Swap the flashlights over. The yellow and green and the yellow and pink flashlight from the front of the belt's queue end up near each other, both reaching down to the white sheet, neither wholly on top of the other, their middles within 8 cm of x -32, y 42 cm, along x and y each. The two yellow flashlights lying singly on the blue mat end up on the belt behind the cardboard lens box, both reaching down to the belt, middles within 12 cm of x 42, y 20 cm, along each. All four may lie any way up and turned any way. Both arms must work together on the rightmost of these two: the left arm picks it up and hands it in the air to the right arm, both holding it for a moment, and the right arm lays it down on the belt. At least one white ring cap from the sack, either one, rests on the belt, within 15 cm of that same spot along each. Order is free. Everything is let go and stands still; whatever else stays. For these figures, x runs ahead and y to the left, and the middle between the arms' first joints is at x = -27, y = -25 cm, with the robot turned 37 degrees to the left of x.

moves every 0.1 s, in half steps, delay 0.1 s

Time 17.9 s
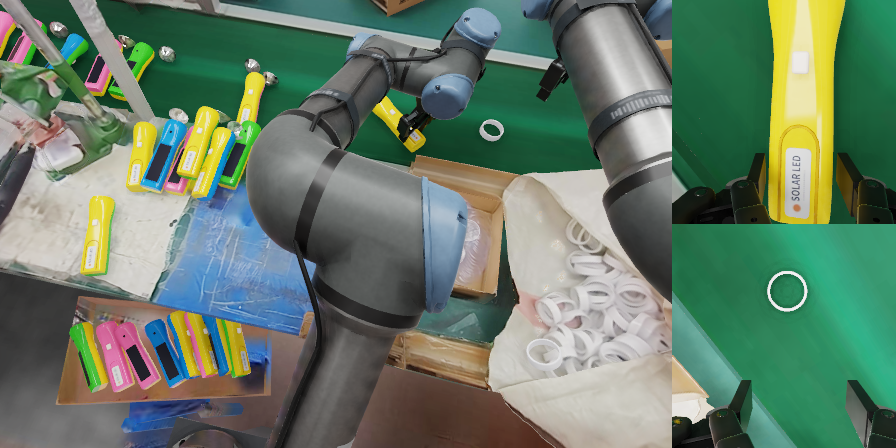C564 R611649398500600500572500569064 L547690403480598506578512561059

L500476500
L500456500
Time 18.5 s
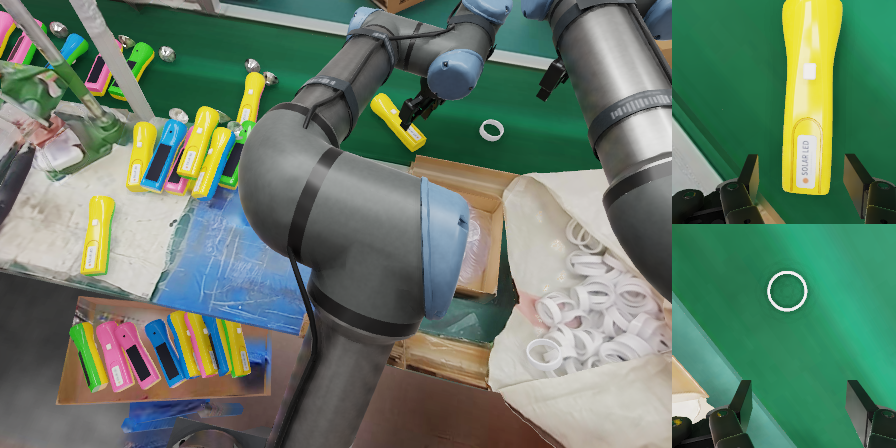C564 R611649398500600500572500569064 L546673402480598506579513561059

L434394477496520487500
L400434463491532480500
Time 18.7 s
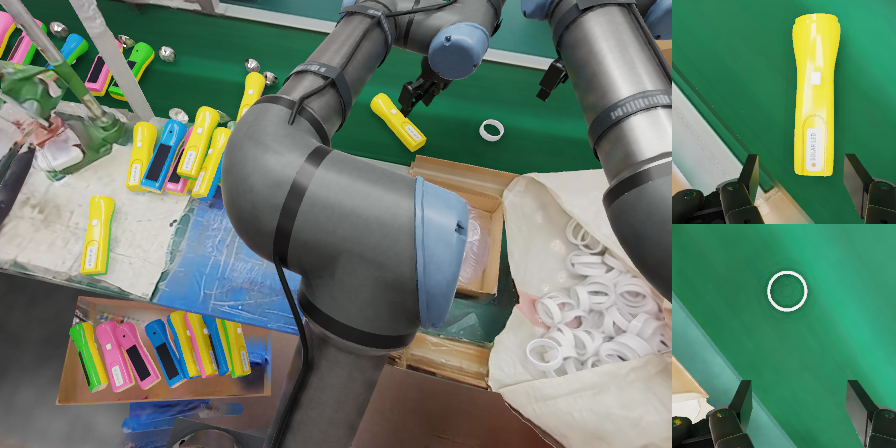C564 R611649398500600500572500569064 L543661401483598506581511557059

L369478451487542473500
L368492450489542472500
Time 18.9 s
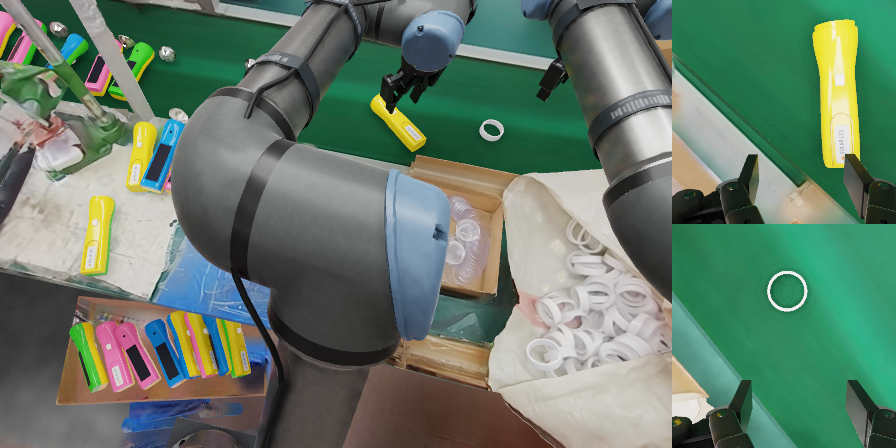C564 R611649398500600500572500569064 L531659396492600503589506546059

L366506448487542473500
L366506448490542474500
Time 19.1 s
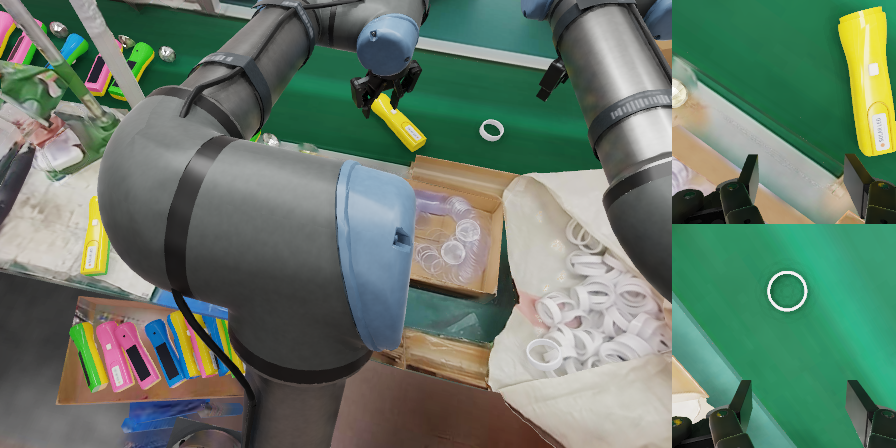C564 R611649398500600500572500569064 L519660391501600500594499533059

L366504448490542474500
L366504448490542474500
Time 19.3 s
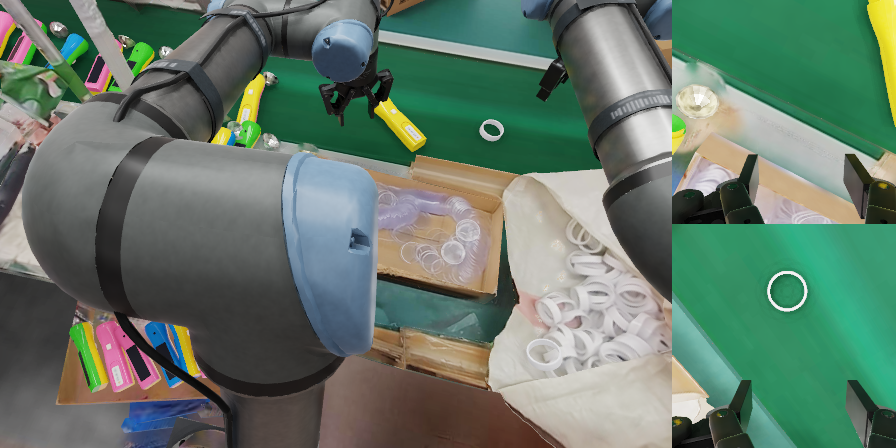C564 R611649398500600500572500569064 L506661387509600495598492520059

L366504448487542473500
L366506448487542473500
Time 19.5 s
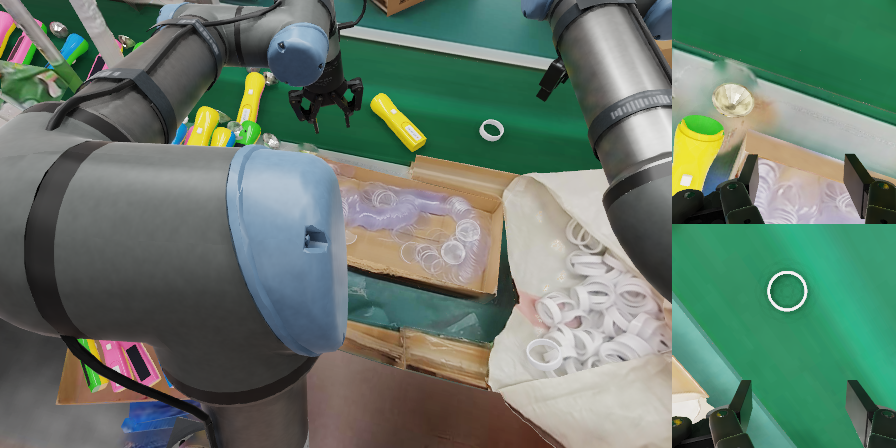C564 R611649398500600500572500569064 L494661382516598490598484508059

L373506450490540474500
L380506452490538476500
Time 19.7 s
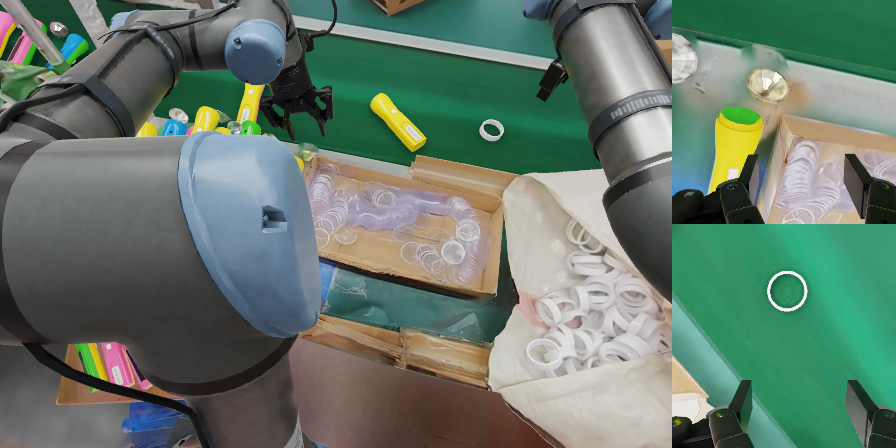C564 R611649398500600500572500569064 L482662377523596483597476495059

L409504464492528482500
L433502473494522487500
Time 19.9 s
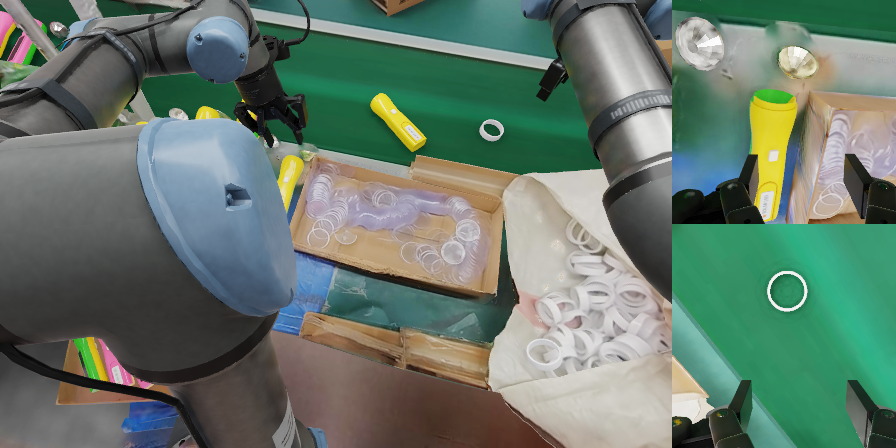C564 R611649398500600500572500569064 L472663373527594478594469486059

L467500488498510494500
L486500494
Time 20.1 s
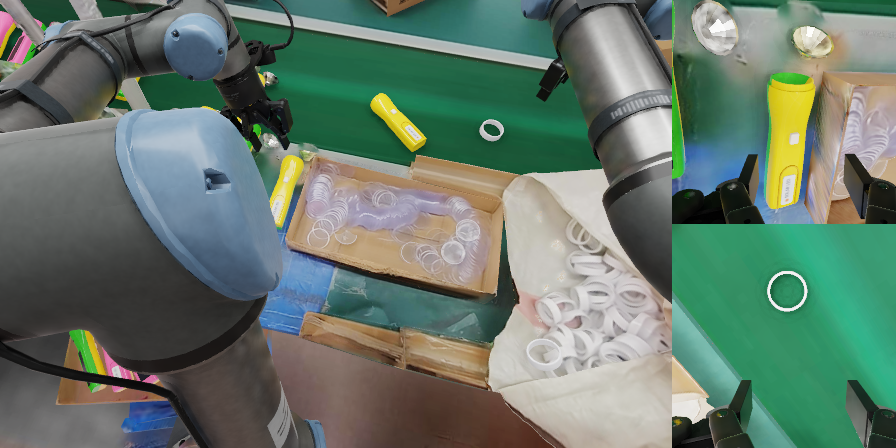C564 R611649398500600500572500569064 L468663372529593475592466482059

hold
hold
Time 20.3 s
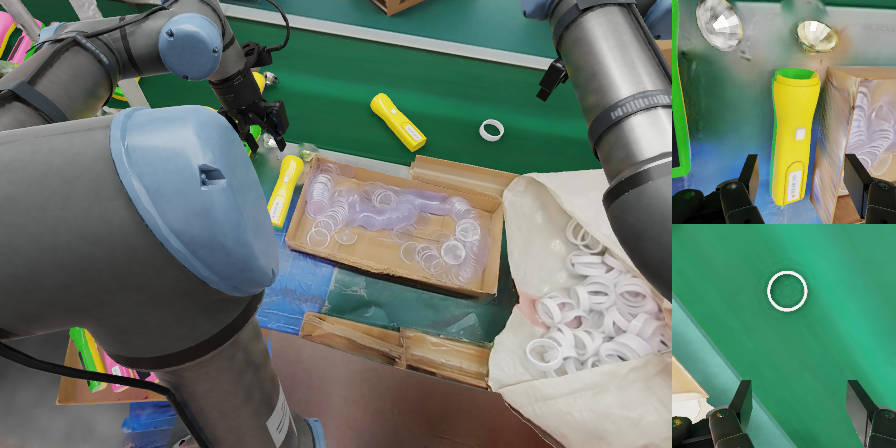C564 R611649398500600500572500569064 L468663371529593475593466482059

hold
hold
hold
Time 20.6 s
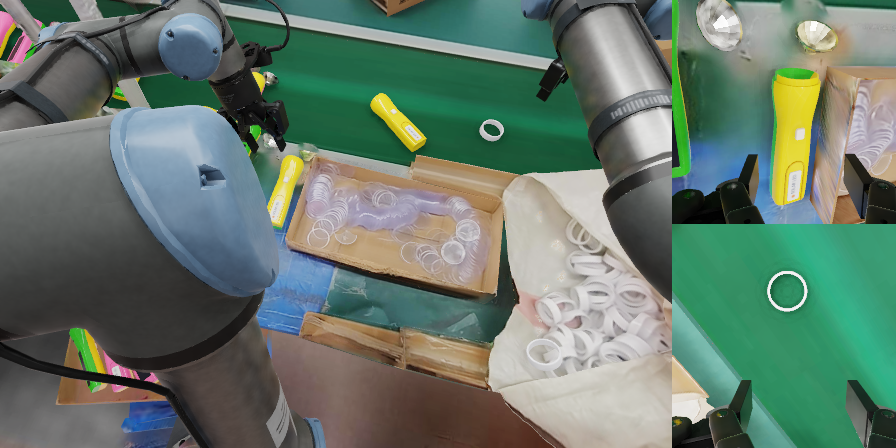C564 R611649398500600500572500569064 L468663371529593476593467482059

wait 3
L507522502
L513542502
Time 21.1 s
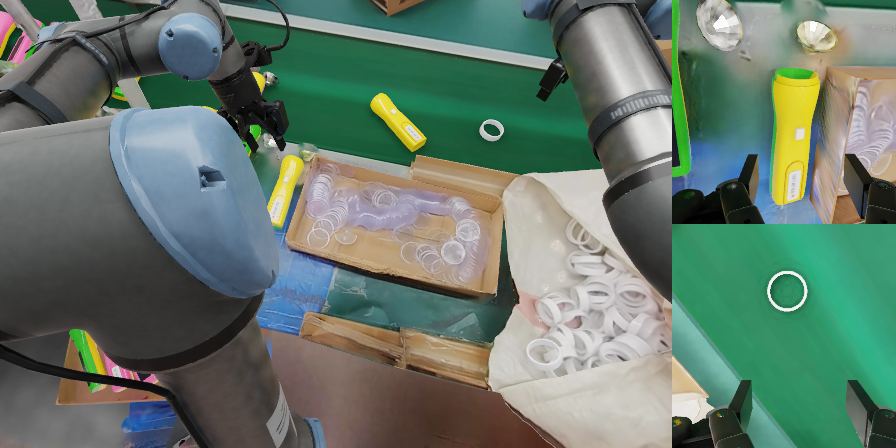C564 R611649398500600500572500569064 L468663372529593476593467482059

L525580498
L532598496
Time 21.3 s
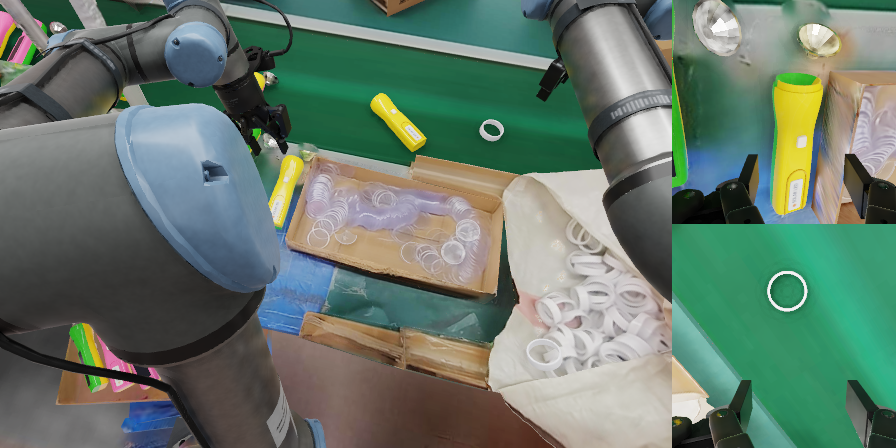C564 R611649398500600500572500569064 L470669372529593476593467482059

L532600490
L527582485497498499500
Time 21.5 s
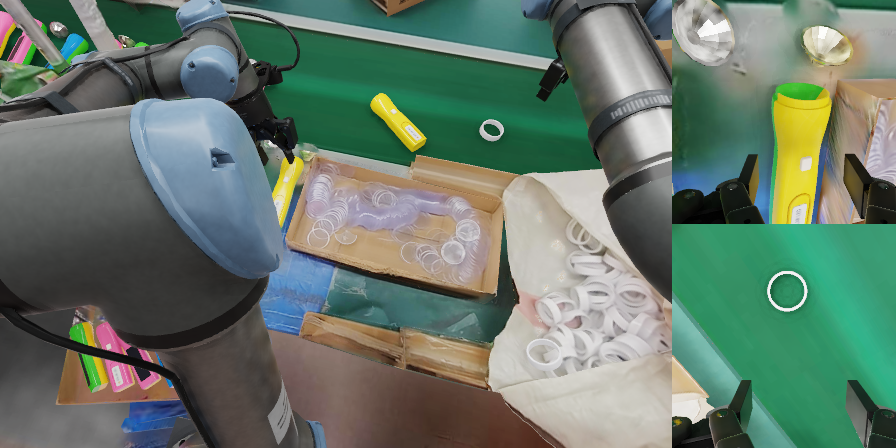C564 R611649398500600500572500569064 L473679371529593476593467482059

L519560486
L515546489
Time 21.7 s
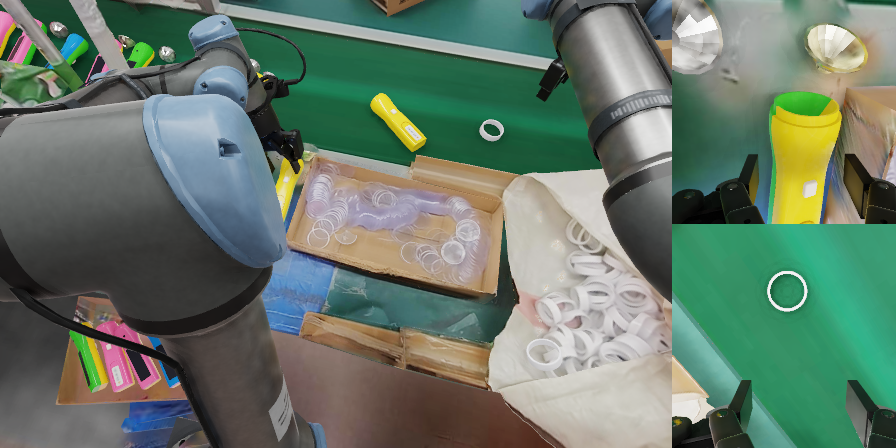C564 R611649398500600500572500569064 L475685370529592476593466483059

L509524495500500500460
L505510496500500500460
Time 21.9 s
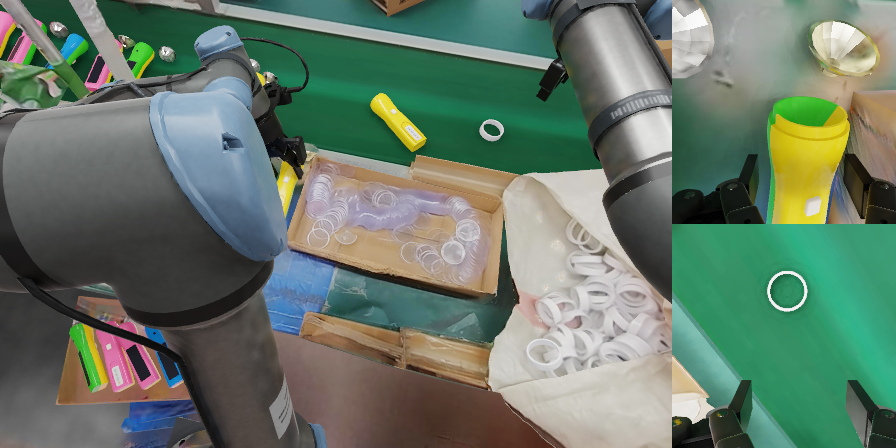C564 R611649398500600500572500569064 L476687369529592476593466483058

L502500499500500500460
L499500498500500500460
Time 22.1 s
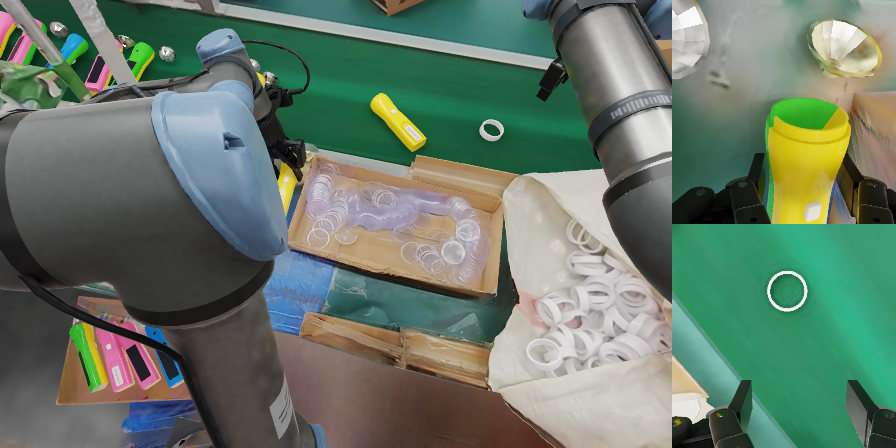C564 R611649398500600500572500569064 L476687369529593476593466483050

L499500498500500500460
L500500500500500500460
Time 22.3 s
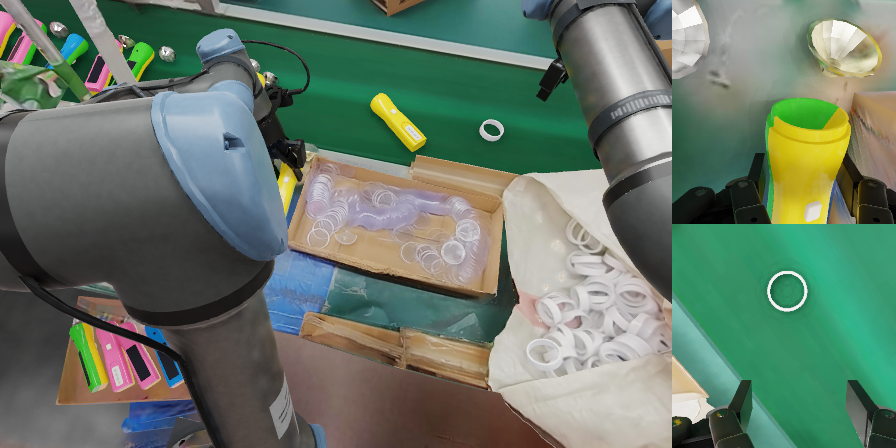C564 R611649398500600500572500569064 L476687369529593476593466483050

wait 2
R489498497503500501500 L493482504
R477496495503500503500 L488464510
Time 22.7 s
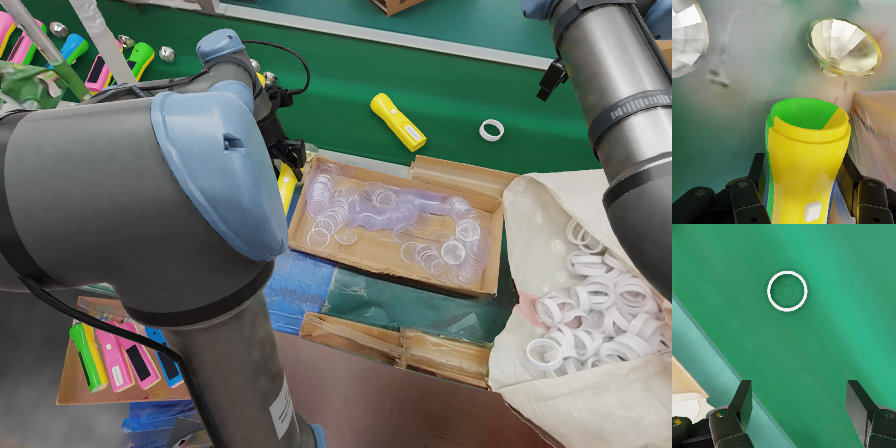C564 R611649398500600500572500569064 L476687369529592476593466483050

R457492491506498506500 L477428520
R446488488507498508500 L471406526
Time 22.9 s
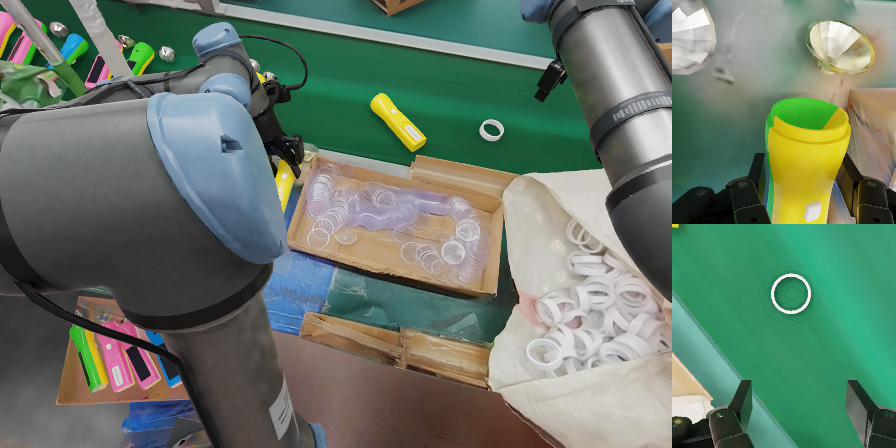C564 R608648397498600501572501569064 L475682370529592475593466484050

R429486483509496510500 L471380534500496500490
R420484479512498511500 L477372539500490500490
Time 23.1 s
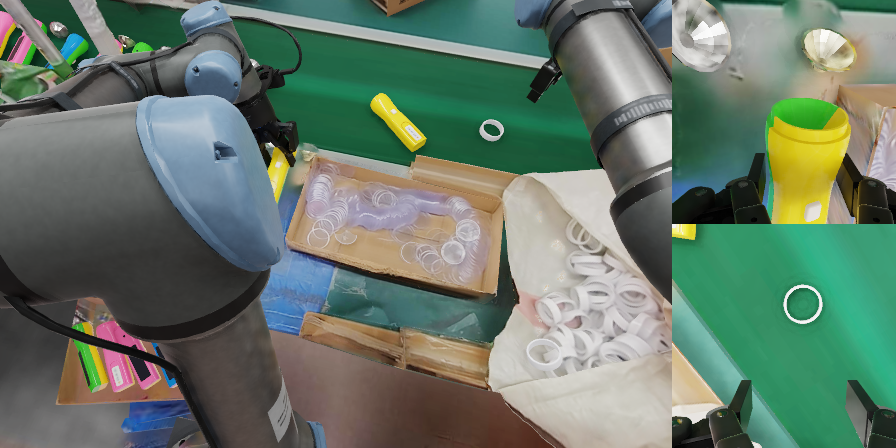C564 R603647396495600504572501570064 L471672373529592476593466484050

R411484476514496512500 L515390546500472500490
R408482475513498515500 L549416547502458499490
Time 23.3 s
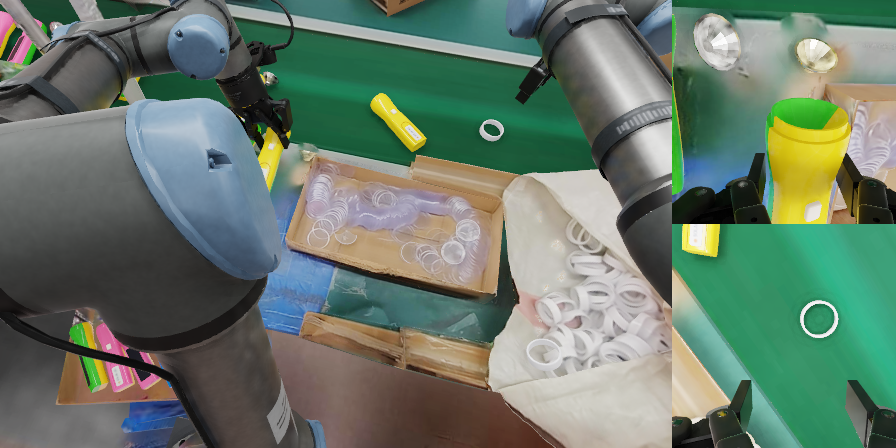C564 R595646394491599508571500570064 L471660377531592477594466490050

R406480475513496515500 L581452543500448500490
R407480477512496513500 L586468540502448499490
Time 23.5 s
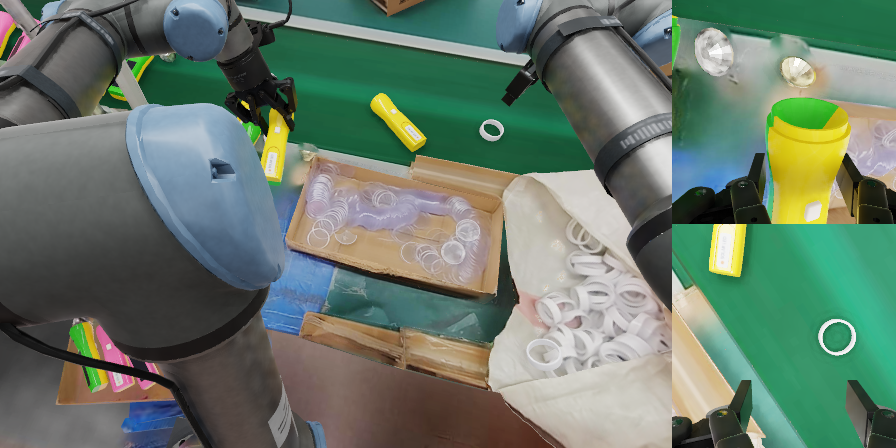C564 R586644391486598512570501571064 L478655381534592483594466505050

R407480477514496512500 L589482537500446500490
R407482477512498513500 L589484535500446500490
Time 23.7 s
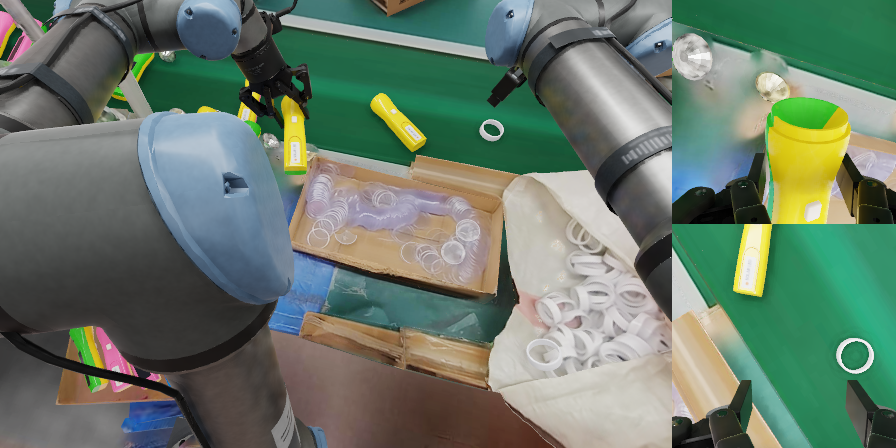C564 R578642389483597516569500572064 L486654385536592489592466521050

R408482475513498515500 L591484534500446500490
R408482475513496515500 L590484532500448500490
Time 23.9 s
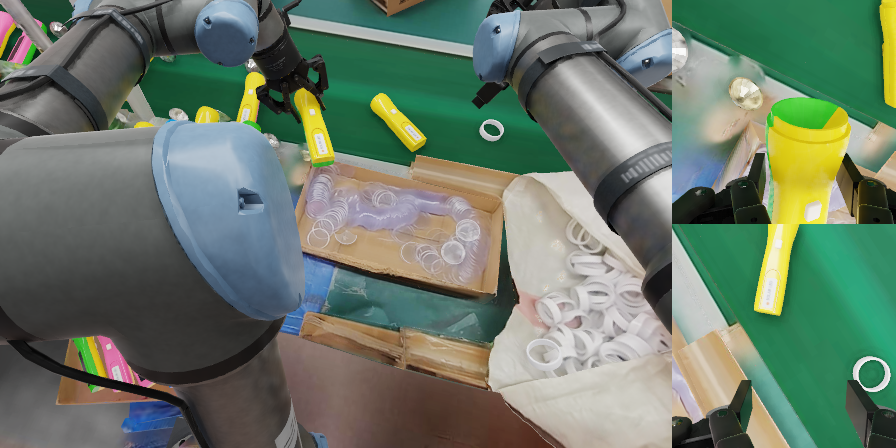C564 R570641387478596520569501572064 L494652388538593495587467537050

R408482475513496515500 L590484532500448500490
R406482475512496513500 L591486534500448500490
